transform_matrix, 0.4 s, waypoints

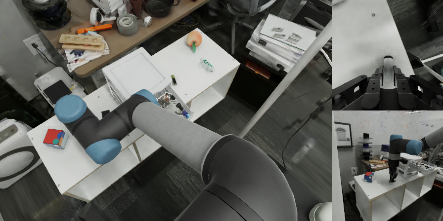R 629 170 45, -1 0 -100, -92 40 1, 16. Camera 270 155 844, 35 -29 -89, -64 -77 0
matrix: -0.403 -0.915 -0.015 0.629 -0.915 0.403 0.002 0.170 0.004 0.014 -1.000 0.045; gripper: 0.016

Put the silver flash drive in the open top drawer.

matrix: 0.058 -0.998 0.002 0.620 -0.998 -0.058 -0.001 0.123 0.001 -0.002 -1.000 0.101; gripper: 0.000
